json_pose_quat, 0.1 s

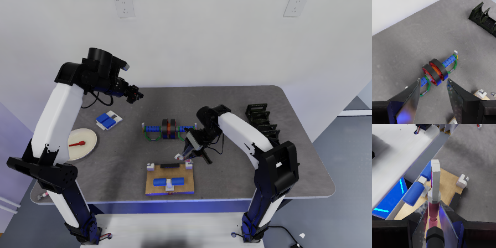R 234 -51 184, -30 65 -69, 87 49 9, 13. L 403 122 364, 52 -47 -71, -64 -77 4, 35. Camera -126 -53 815, 64 -1 -76, -1 -100 0
{"right": {"position": [0.234, -0.051, 0.184], "rotation": [0.315, -0.448, -0.804, -0.232], "gripper": 0.013}, "left": {"position": [0.403, 0.122, 0.364], "rotation": [0.146, 0.873, -0.307, 0.348], "gripper": 0.035}}

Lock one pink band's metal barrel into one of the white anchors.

{"right": {"position": [0.234, -0.015, 0.191], "rotation": [0.369, -0.412, -0.792, -0.259], "gripper": 0.000}, "left": {"position": [0.391, 0.120, 0.377], "rotation": [0.178, 0.834, -0.364, 0.374], "gripper": 0.036}}
